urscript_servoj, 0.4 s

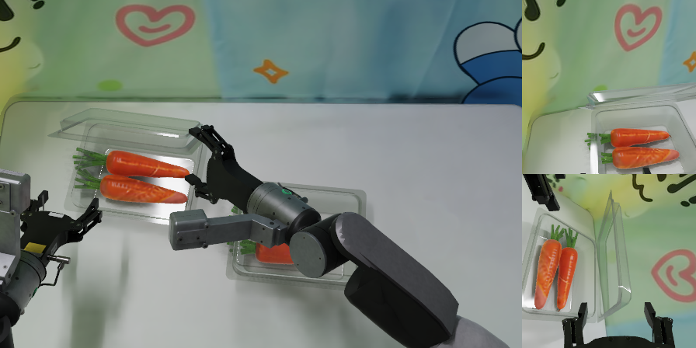R joints 26 10 -46 -96 -37 27 32, 509 136 185, 67 62 -40, 63 -20 75, 70. L joints 9 20 -20 -117 2 54 -41, 463 332 153, 78 -19 -59, -26 -97 -3, 70. Camera 174 66 988, 35 -3 -94, -8 -100 0
servoj([0.4460, 0.1681, -0.8013, -1.6799, -0.6517, 0.4645, 0.5583]) # right
rq_move(0) # right
servoj([0.1533, 0.3451, -0.3525, -2.0414, 0.0376, 0.9361, -0.7114]) # left
rq_move(0) # left

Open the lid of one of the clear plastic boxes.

servoj([0.4540, 0.1723, -0.8242, -1.6865, -0.6733, 0.4737, 0.5615]) # right
